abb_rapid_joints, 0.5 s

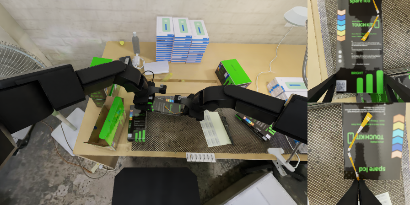R joints -38 37 72 -84 -38 31 46, 480 -123 82, 7 37 -93, 99 -16 1, 0. L joints 52 -22 -80 68 37 -48 -39, 524 30 105, -6 -40 -91, -99 17 -1, 77. Torso joints 12. Base. Camera 217 23 647, 50 -1 -87, 0 -100 1
T_ROB_R: MoveAbsJ [-38.3,36.9,71.9,-84.0,-38.5,31.4,45.8], vmax, fine, tool0;
T_ROB_R: g_MoveTo 0.2;
T_ROB_L: MoveAbsJ [51.8,-21.6,-80.0,68.0,37.4,-48.2,-39.0], vmax, fine, tool0;
T_ROB_L: g_MoveTo 77.5;
Set_torso [11.7];
Set_base [0.0,0.0,0.0];

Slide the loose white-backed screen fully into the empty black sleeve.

T_ROB_R: MoveAbsJ [-38.3,36.6,71.9,-84.0,-38.9,31.3,45.9], vmax, fine, tool0;
T_ROB_R: g_MoveTo 0.0;
T_ROB_L: MoveAbsJ [51.8,-21.6,-79.9,68.3,37.7,-48.1,-39.2], vmax, fine, tool0;
T_ROB_L: g_MoveTo 60.2;
